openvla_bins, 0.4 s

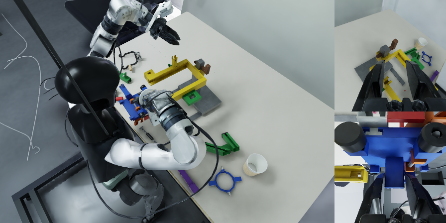R -92 -51 731, -38 -10 92, -83 47 -29, 26. L 34 -246 714, 84 46 30, -14 70 -70, 30. Camera 824, 0 -52 -85

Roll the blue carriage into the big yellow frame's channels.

127 128 128 128 127 128 0 128 128 128 128 128 128 95
